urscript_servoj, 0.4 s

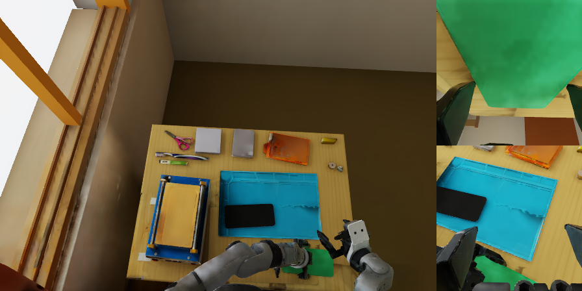R joints 0 -49 -47 -37 21 82 64, 233 -265 177, 70 36 -62, 41 -91 -7, 81. L joints -106 -36 -133 54 55 -23 12, 157 -233 11, 1 -50 -86, 100 -2 3, 80. Camera 48 44 1086, 41 3 -91, 7 -100 0
servoj([0.0031, -0.8468, -0.8243, -0.6409, 0.3597, 1.4354, 1.1253]) # right
rq_move(0) # right
servoj([-1.8560, -0.6202, -2.3287, 0.9496, 0.9570, -0.4047, 0.2062]) # left
rq_move(4) # left

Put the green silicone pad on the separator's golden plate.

servoj([-2.0335, -0.5176, -2.1971, 0.7434, 0.9074, -0.4143, 0.1539]) # left
rq_move(20) # left
